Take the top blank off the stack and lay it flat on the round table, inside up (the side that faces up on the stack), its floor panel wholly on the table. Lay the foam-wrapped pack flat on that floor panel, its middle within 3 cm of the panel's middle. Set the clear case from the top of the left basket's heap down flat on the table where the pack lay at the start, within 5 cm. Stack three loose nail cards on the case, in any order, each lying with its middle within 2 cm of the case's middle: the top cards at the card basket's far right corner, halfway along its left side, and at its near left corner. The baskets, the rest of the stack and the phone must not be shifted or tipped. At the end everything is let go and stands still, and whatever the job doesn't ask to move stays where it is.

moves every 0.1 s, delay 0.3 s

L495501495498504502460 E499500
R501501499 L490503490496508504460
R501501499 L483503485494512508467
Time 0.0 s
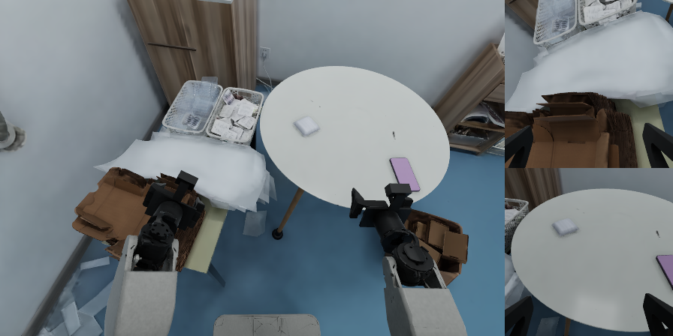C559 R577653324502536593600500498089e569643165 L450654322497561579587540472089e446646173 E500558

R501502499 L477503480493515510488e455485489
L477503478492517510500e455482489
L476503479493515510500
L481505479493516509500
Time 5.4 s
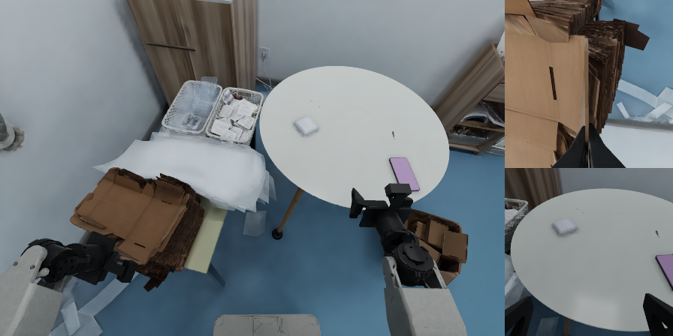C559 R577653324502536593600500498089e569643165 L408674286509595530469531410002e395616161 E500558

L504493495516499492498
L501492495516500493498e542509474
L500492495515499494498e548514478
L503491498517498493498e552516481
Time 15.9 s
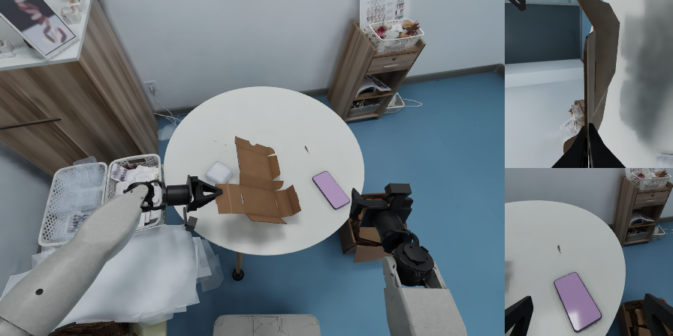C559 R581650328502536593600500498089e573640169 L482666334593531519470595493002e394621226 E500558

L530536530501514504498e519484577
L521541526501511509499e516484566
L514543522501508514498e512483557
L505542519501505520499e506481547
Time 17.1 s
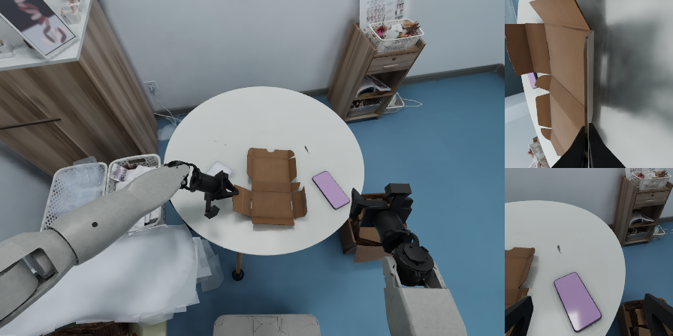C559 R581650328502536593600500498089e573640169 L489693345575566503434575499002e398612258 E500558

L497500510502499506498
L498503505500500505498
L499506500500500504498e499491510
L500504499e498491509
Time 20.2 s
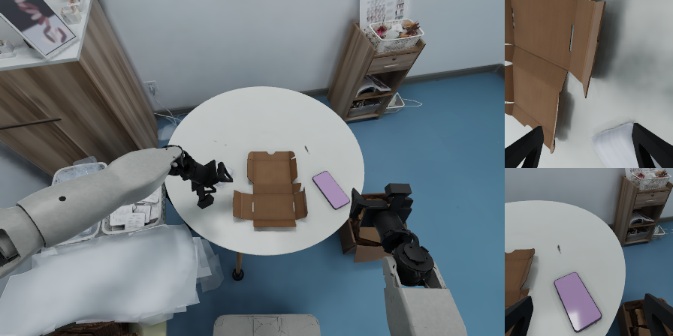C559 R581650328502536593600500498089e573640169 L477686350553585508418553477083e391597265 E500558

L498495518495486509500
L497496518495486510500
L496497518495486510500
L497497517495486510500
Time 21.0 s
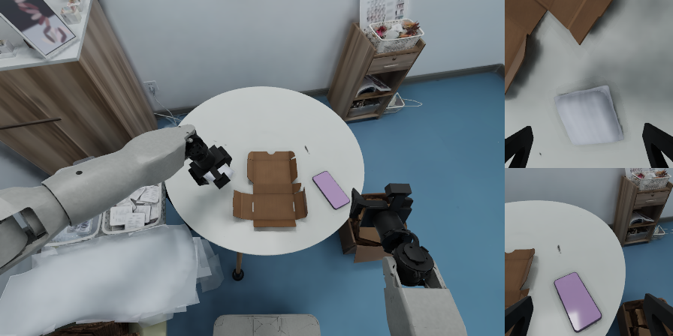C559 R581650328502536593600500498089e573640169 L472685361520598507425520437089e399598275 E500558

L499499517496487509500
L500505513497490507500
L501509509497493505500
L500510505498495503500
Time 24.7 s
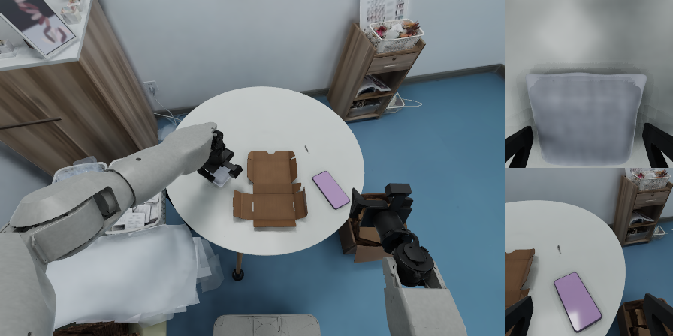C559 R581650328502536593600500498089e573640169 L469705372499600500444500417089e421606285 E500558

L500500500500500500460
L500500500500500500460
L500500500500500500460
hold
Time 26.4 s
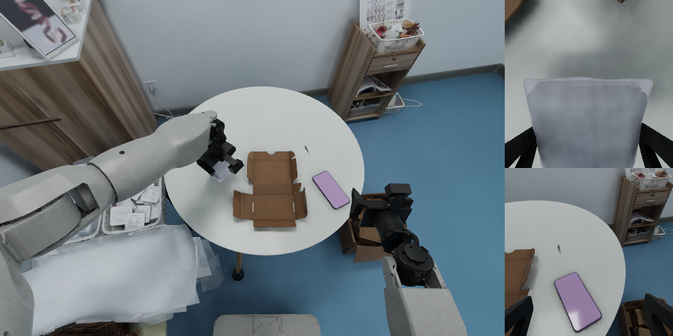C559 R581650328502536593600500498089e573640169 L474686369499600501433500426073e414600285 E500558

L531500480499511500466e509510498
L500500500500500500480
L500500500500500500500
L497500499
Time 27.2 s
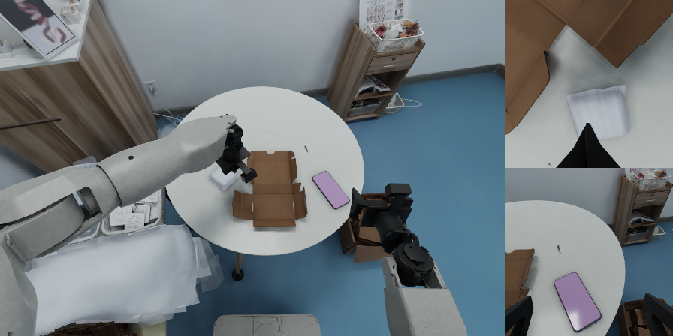C559 R581650328502536593600500498089e573640169 L485685362499600500421500438000e415601285 E500558

L494499504500497500540
L488498509500494500540
L480500514500490500540
L475500516500488500540
L479501511500491500540
L485506507500494500533
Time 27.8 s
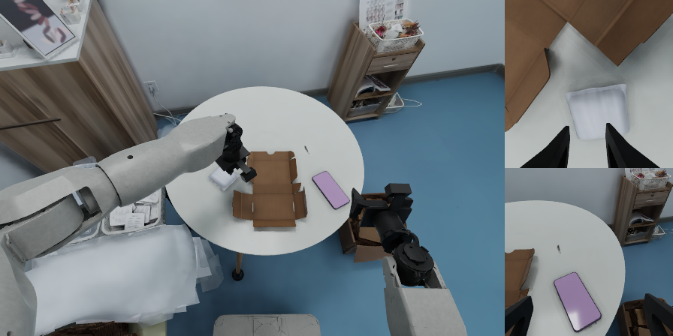C559 R581650328502536593600500498089e573640169 L483684364500600500425500434042e414601285 E500558

L490509507500495500516
L492509506500495500506
L496507503499496499500
L500508500
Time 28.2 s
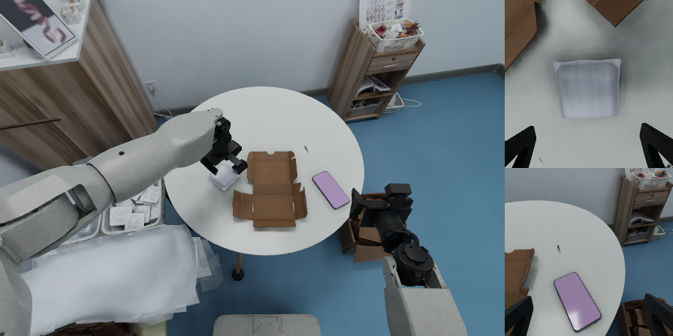C559 R581650328502536593600500498089e573640169 L475685369499600501432500427088e413601284 E500558

L501509500
L502509499
L502509499
L501509499
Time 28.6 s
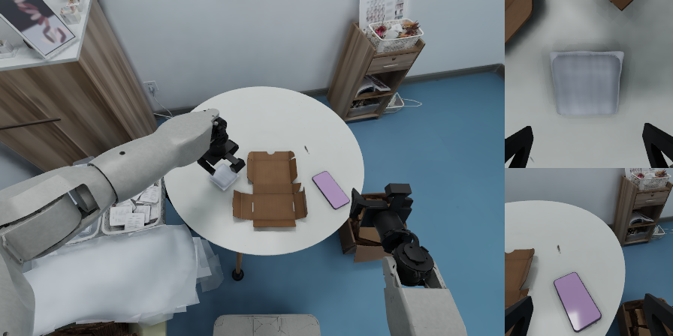C559 R581650328502536593600500498089e573640169 L473688370499600500435500424089e414601284 E500558

L501508500
L501506499
L501503499
hold
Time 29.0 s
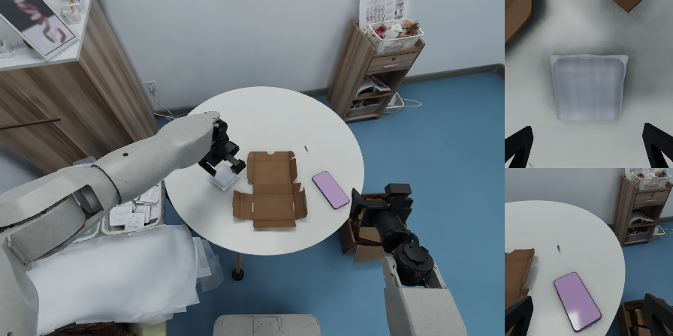C559 R581650328502536593600500498089e573640169 L474690370500600500435500424089e415602284 E500558

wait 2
L500507500
L500513500
L501520498
L501523497
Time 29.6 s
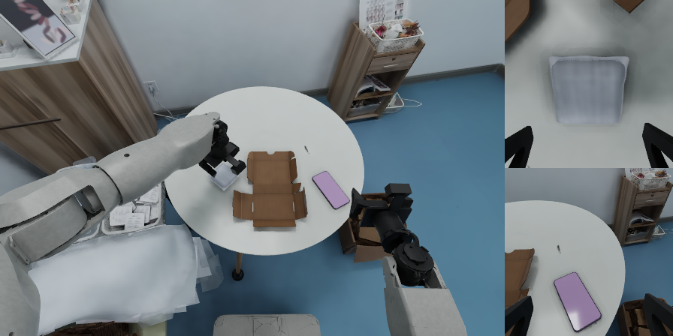C559 R581650328502536593600500498089e573640169 L474691370500600500435500424089e416603284 E500558

L502521497
L501514498
L501510500
L500509501
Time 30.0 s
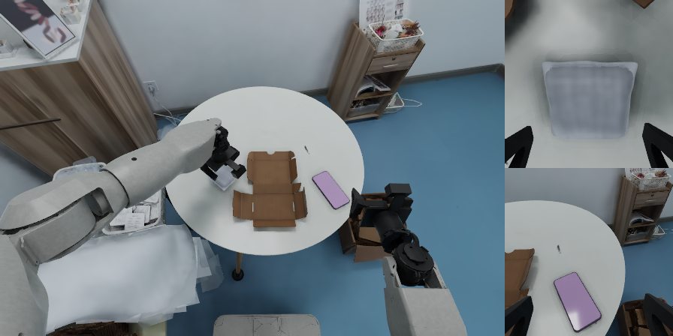C559 R581650328502536593600500498089e573640169 L474699369500600500435500424089e419605284 E500558

L500509501
L500509499
L500509499
L500508499
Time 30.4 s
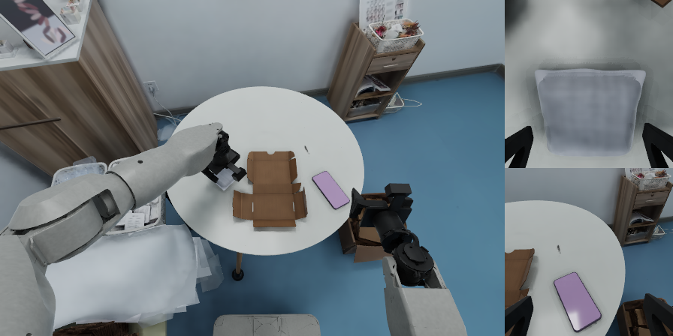C559 R581650328502536593600500498089e573640169 L474702370500600500435500424089e421607284 E500558

L500508500
L500505499501500501460
L501502499501500501460
L499501499500500500460
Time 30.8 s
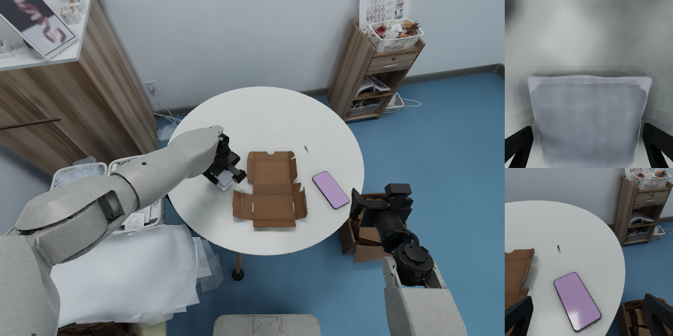C559 R581650328502536593600500498089e573640169 L474706370500600500435500424089e422608284 E500558

L499501499500500500460
L499501499500500500460
hold
hold
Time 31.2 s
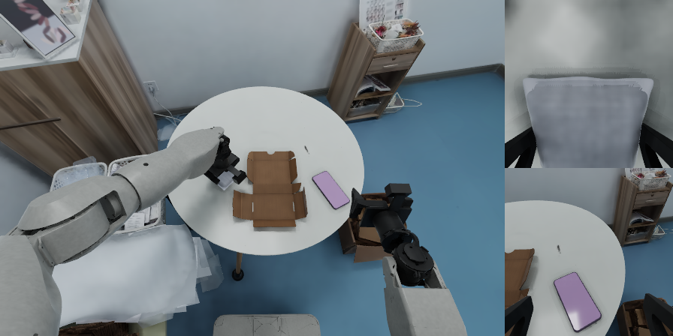C559 R581650328502536593600500498089e573640169 L474706370499600501435500424081e423608284 E500558

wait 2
L501494500
L500487500
L499473501
L496462502
L503453501501506500490
L512448500501514500490
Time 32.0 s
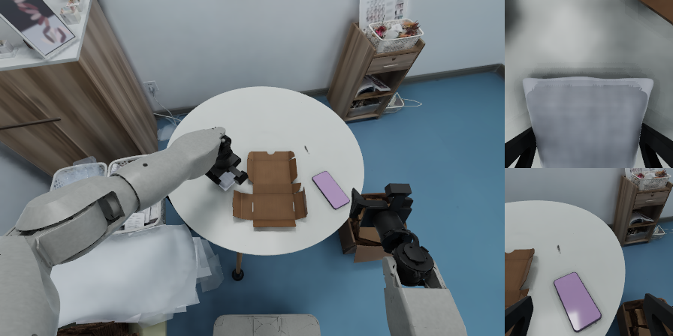C559 R581650328502536593600500498089e573640169 L476703367499600500434499425081e420606284 E500558

L521462493501515500490
L526478489501513500490
L530492483500511500490e505505499
L530499479499511500490e508509498
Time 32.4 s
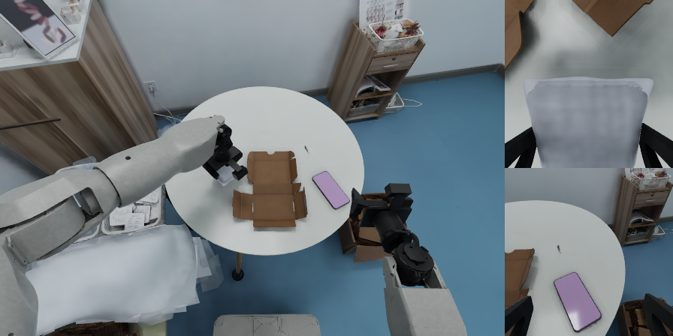C559 R581650328502536593600500498089e573640169 L479686366499600500425500434081e415602284 E500558

L533501479500511499490
L532498481500510500490
L531498482500510500490
L532496484500510500490
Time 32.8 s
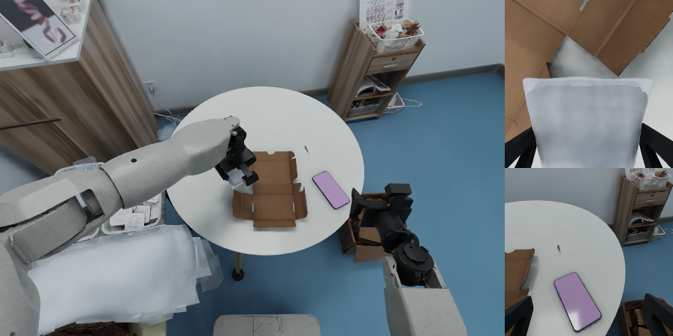C559 R581650328502536593600500498089e573640169 L491685358500600500415500447081e417603285 E500558

L532496484500510500490
L532497483500511500490
L533497483501511500490
L532496483501510500490
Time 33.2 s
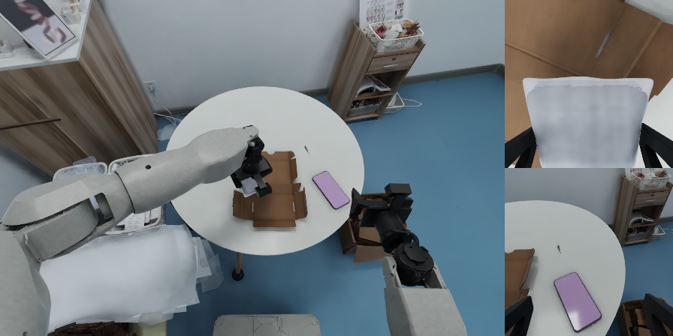C559 R581650328502536593600500498089e573640169 L503685351500600499409500459081e421605286 E500558

L530498484500511500490
L528501485500512500490e517508501
L519511491501514501490e515509500
L513521493500516500490
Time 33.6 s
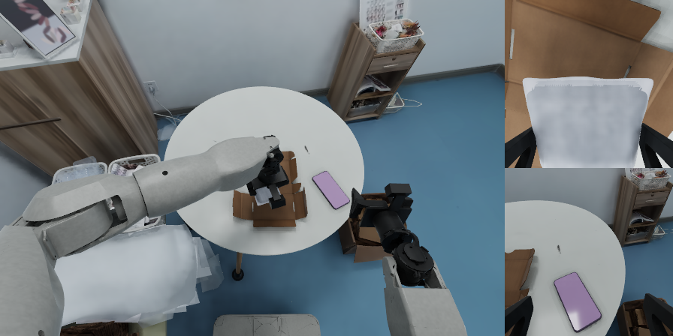C559 R581650328502536593600500498089e573640169 L516686343501600499404500473080e426607287 E500558

L506527497500512500490
L499525502500507501490
L498520503500505501490
L498510504
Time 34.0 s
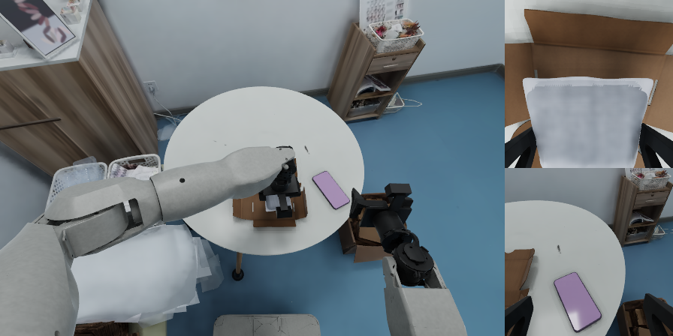C559 R581650328502536593600500498089e573640169 L523693339501600500400501494080e431609287 E500558

L499508504
L502509504
L503509502
L500508501
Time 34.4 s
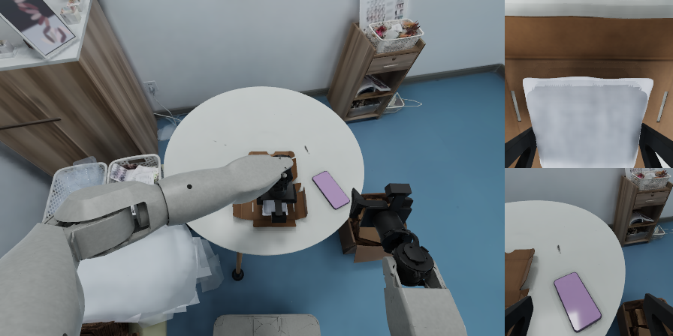C559 R581650328502536593600500498089e573640169 L521699340500600500400500498080e433611286 E500558

L499507501
L499507503
L499507503
L500506502
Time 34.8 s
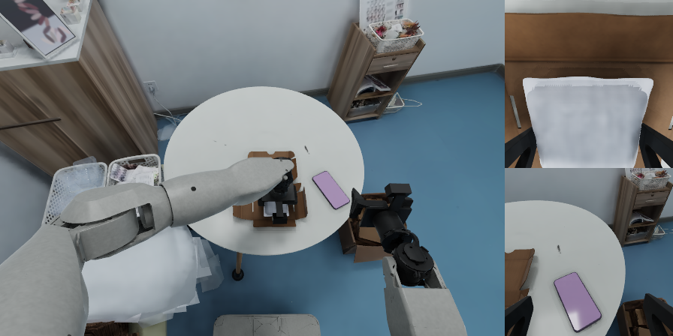C559 R581650328502536593600500498089e573640169 L522703339500600500400500498080e435612286 E500558

L500503502
L500500502
L500499503
L500499503
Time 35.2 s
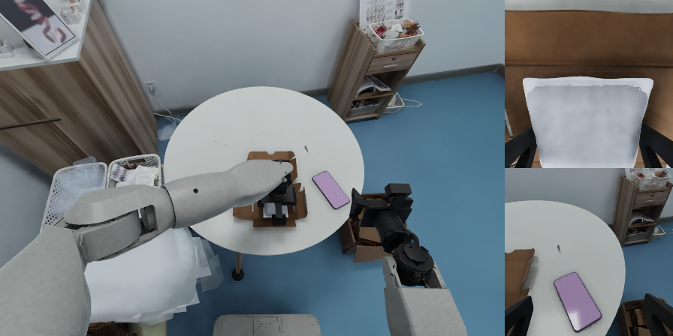C559 R581650328502536593600500498089e573640169 L522705340500600500400500498080e435613286 E500558

L500499503
L500499503
L500499502
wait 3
L499500501500501500514
L499500501500501500511
L500500500500500500509
hold
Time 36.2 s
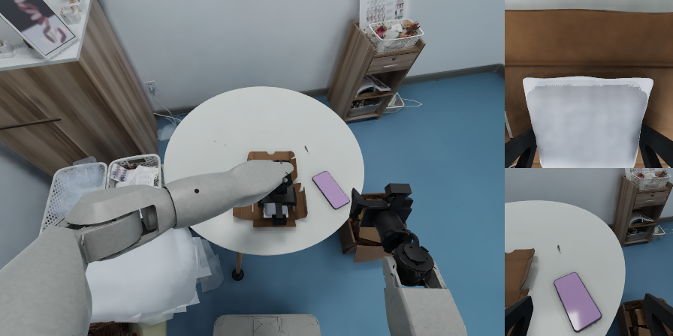C559 R581650328502536593600500498089e573640169 L522705340500600500400500499081e436613286 E500558

hold
hold
hold
L500486500
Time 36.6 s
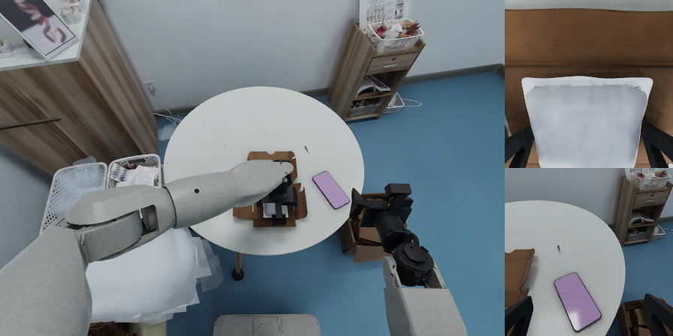C559 R581650328502536593600500498089e573640169 L522706340500600500400500499088e435612286 E500558

L500472500
L499456501
L495446506
L485454507502499500500
L479466506
L469482504502498501500e472494491
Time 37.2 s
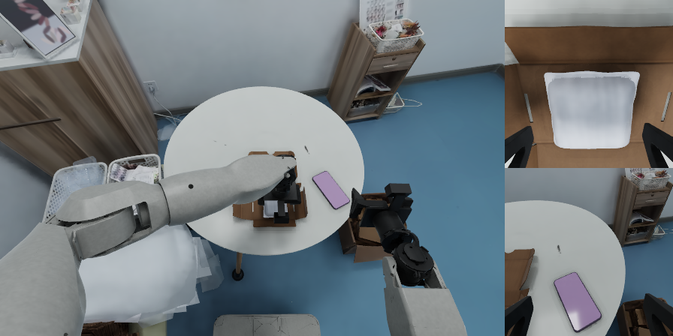C559 R581650328502536593600500498089e573640169 L522691338500600499400500499088e431609287 E500558

L462493501502497501500e470497486
L459500499501497501500
L458501499501498501500
L460499502502498501500
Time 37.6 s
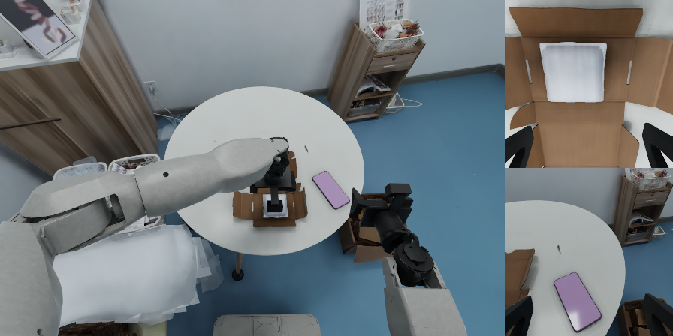C559 R581650328502536593600500498089e573640169 L513680342500600503400500497088e421604286 E500558

L461497502502498501500
L461497502502498500500
L461497501502498500500
L460497502502497501500
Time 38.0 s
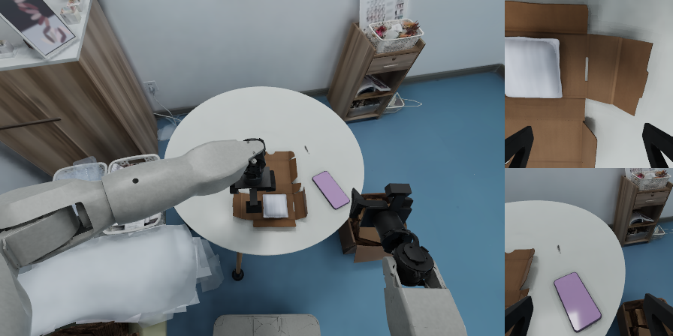C559 R581650328502536593600500498089e573640169 L498680341498600505400499494088e410601281 E500558

L460497501502497501500
L462497501e476495480
L461497501502498501500e477495480
L461499500502497501500
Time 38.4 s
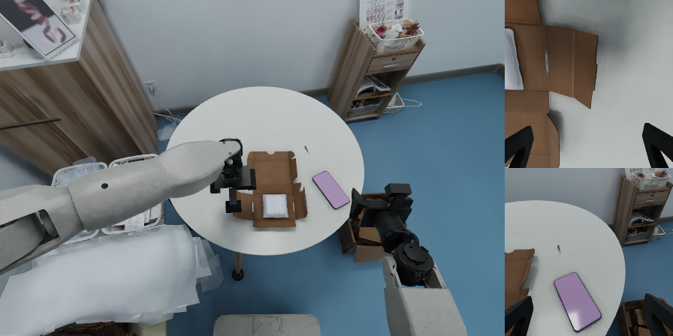C559 R581650328502536593600500498089e573640169 L484679342498600508400499491088e400598275 E500558

L461500498501498501500
L460498500502498501500
L460497501502498501500
L461497500502498501500
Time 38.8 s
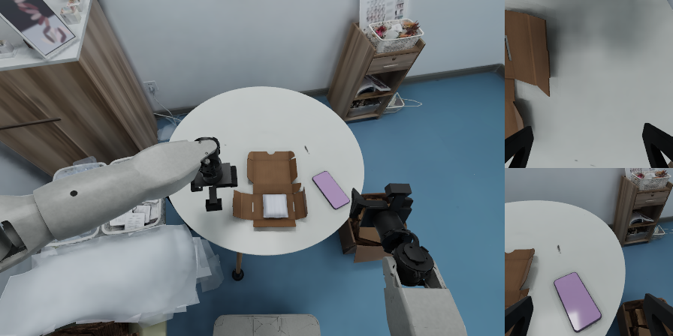C559 R581650328502536593600500498089e573640169 L470677343497599511401499488088e392595269 E500558

L461497501502498501500
L461496501502498500500
L461496501502497500500
L460496501502497501500e484493480
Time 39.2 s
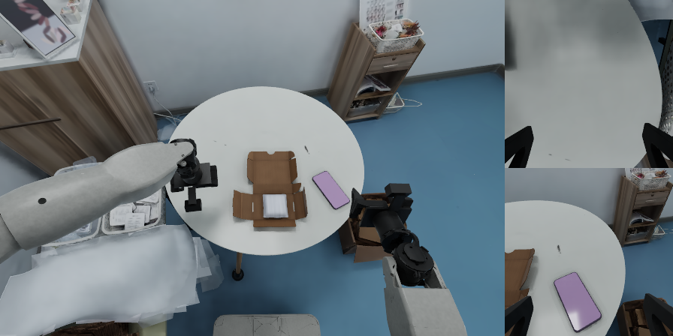C559 R581650328502536593600500498089e573640169 L455676344496599514401498486088e384590262 E500558

L461497501502498501500e486493480
L462500498501498501500
L461501497501498501500
L461498499501498501500
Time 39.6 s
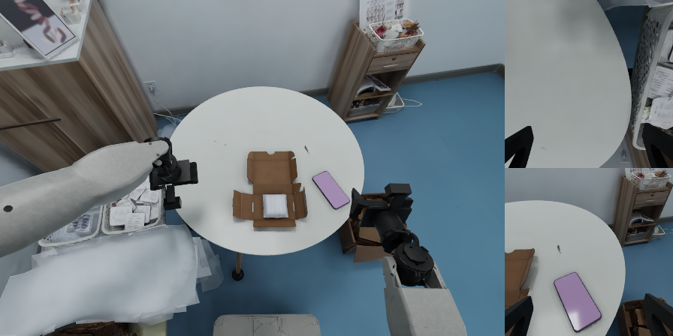C559 R581650328502536593600500498089e573640169 L441673346496598518402499483088e378586255 E500558

L458497500501497501500
L459497501502497501500
L459497501502497501500
L459497500502498501500
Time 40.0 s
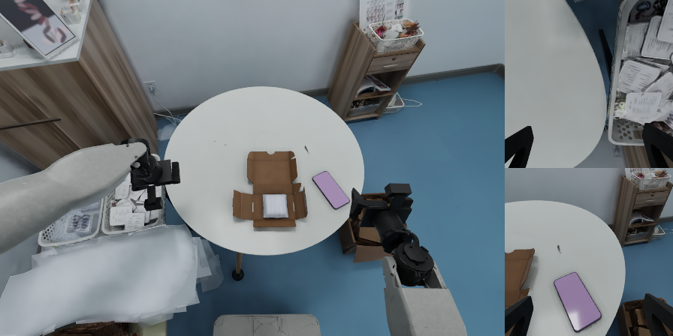C559 R581650328502536593600500498089e573640169 L428673345495598519402499481088e373582249 E500558

L460497500502498501500
L459496501502497502500
L460496501502497502500
L461497501
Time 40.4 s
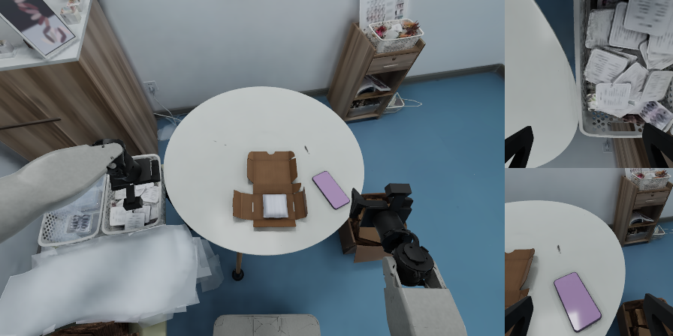C559 R581650328502536593600500498089e573640169 L413671345494597523402499478088e369577244 E500558

L460497500501498500500
L459496501502497501500
L459496501502497501500
L460496500502497501500
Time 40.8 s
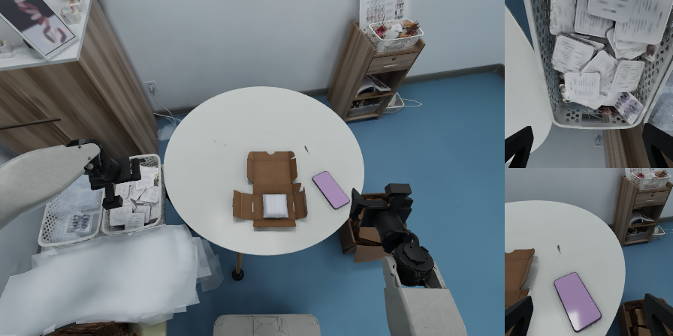C559 R581650328502536593600500498089e573640169 L399670346493597525403499475088e367574240 E500558

L461496500502497501500
L461496500502498501500
L460496501502498501500
L460496501501497501500
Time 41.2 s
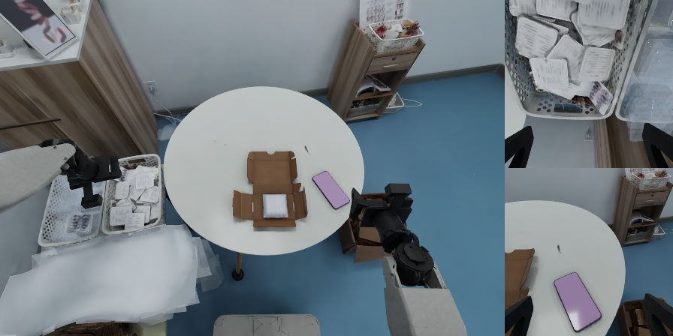C559 R581650328502536593600500498089e573640169 L384669347491596528404499472088e365570236 E500558

L460496500501497501500
L463497502502498501500
L466498501502498501500
L476498500
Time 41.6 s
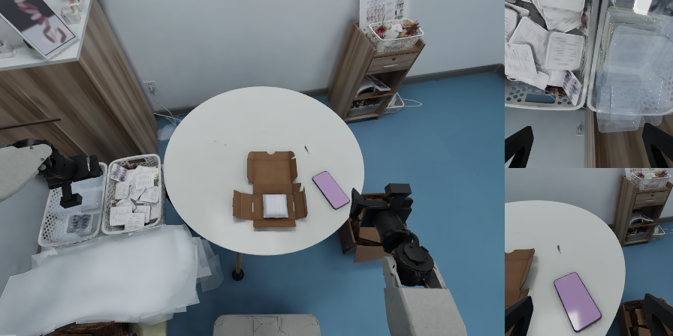C559 R581650328502536593600500498089e573640169 L370668348490595530405500469088e364568234 E500558

L483502501
L486506503501499500500
L486507503
L492506503
